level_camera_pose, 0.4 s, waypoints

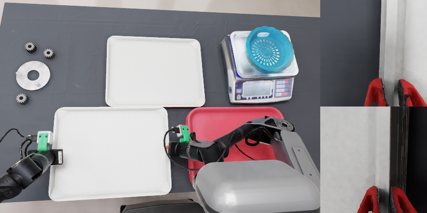R 156 918 95, -41 89 19, 91 41 4, 7. L -282 918 75, -2 94 33, 100 0 5, 10. Camera 1010, 12 95 28, 99 -13 0
R539729274459589519591541504007 L430729269498594533600500505010

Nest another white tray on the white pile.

R539732273460590520591540503000 L429731269499594534600500504000
